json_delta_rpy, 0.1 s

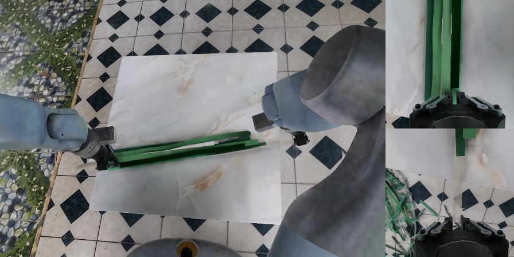R 479 -386 7, 6 -33 -94, 99 17 0, 16. L 384 207 14, 0 0 -100, -98 -18 0, 8. Camera 153 -202 869, 38 18 -91, 7 -98 -16

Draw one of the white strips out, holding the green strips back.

{"right": {"position": {"x": 4.4, "y": -23.1, "z": 0.3}, "grip": 0.12}, "left": {"rotation": {"roll": 0.0, "pitch": 0.0, "yaw": -0.2}}}
